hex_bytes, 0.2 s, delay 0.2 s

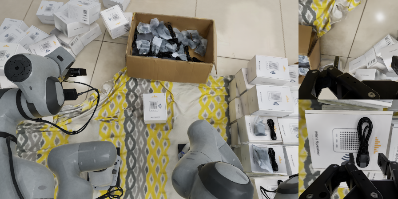R 582 864 -130, -5 100 -3, 100 5 7, 45. L -336 703 368, -4 90 43, -100 -2 -5, 87. Camera 1080, -1 94 33, 100 1 0

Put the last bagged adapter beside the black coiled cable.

93C7BB59D7E97E273A2A380080080080080080000A
